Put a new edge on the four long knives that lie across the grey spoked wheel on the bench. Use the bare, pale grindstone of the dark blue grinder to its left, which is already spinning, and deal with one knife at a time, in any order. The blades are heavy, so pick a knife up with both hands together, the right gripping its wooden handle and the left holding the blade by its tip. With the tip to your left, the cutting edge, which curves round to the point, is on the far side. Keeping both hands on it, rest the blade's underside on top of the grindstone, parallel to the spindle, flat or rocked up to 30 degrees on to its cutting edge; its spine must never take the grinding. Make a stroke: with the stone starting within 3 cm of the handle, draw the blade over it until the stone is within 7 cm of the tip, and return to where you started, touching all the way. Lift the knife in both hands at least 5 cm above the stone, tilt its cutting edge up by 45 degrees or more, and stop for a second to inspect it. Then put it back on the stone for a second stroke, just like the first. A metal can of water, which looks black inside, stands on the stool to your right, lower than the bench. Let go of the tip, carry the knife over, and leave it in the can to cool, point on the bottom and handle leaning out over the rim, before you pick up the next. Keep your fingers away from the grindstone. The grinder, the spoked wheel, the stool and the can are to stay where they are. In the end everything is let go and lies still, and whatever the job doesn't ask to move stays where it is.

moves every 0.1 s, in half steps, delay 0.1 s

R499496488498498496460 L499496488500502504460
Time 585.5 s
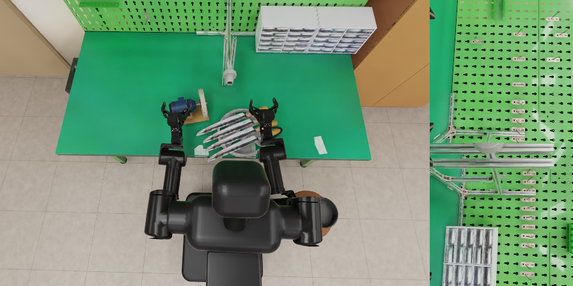C571 R562774409495496600600496505108e575771264 L449771402492491599600499508108e447771258

R500490476497496492460 L500490476497506508460
R499478444496490484460e569504450 L499480444494512518460e419484444
R498470417494484477463e601498431 L498468417494518524460e391472423
R512470393489476463477 L504472398490528537461
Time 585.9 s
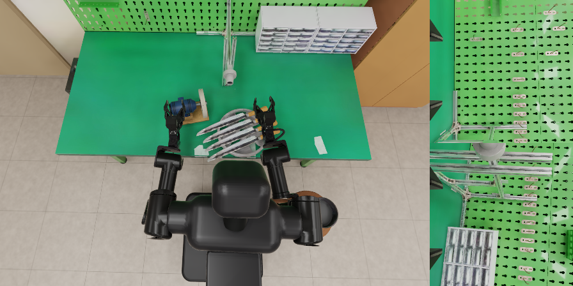C571 R562769400489500599599487511059e585770257 L449766393500493600600509500058e436768250

R527474382486472455487 L506478388486534545473
R552482390487472451500 L500488398485534551487
R566490400487472451500 L499496407485536551500
R579498409485472448500 L500508418485536551500
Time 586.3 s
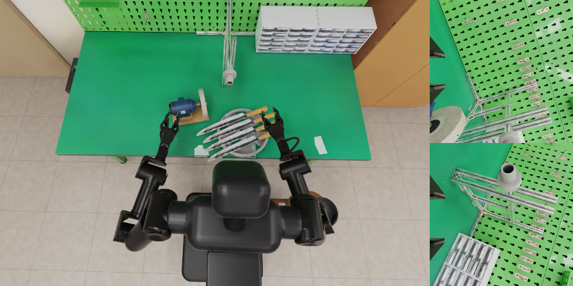C571 R570765379471516594585459533046e609761241 L451763373525507596588539474030e415755235

R582502413485472448500 L499510424485536551500
R588506418485472448500 L501516430483536551500
R588510418483470448500 L500516432485536551500
R590512420483470448500 L500516434485536549500
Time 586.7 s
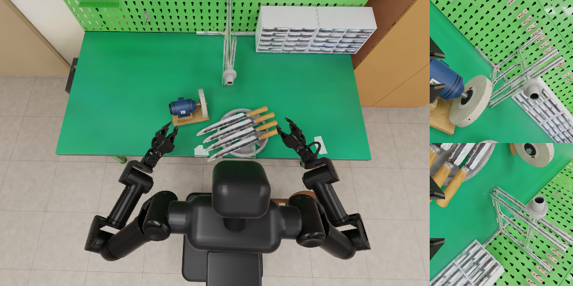C571 R586765362461537584557438554046e629743230 L451765359543529585559562449030e400737229

R592512422483472448500 L502518434485536549500
R591514424485474450500 L500516438485536549500
R591512426484474452500 L502514438486534547500
R578510437486480460500 L501510448490528539500
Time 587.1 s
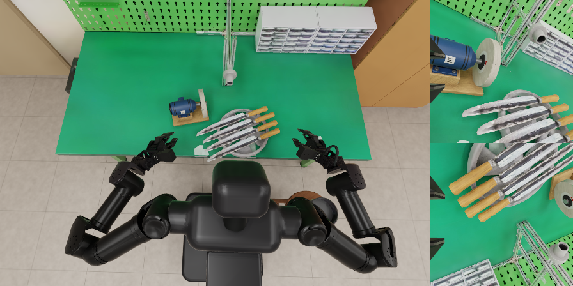C571 R602767347461560570520431570046e636728221 L451769346548554569520570431030e393724227

R567506450489484467500 L502508456491524531500
R543506466494488479500 L501506472494516522500
R530504479497494488500 L501502484497510514500
R515502489497498494500 L501502492497506506500
